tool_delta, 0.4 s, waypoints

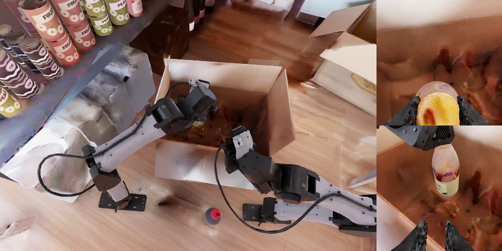R 127 612 271, -43 43 79, 88 1 48, 18. L 46 626 433, 26 64 72, 94 -1 -33, 31. Camera 975, 1 88 48, 100 -1 0

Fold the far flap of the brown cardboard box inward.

R556561535475515513491 L540531333448524535469
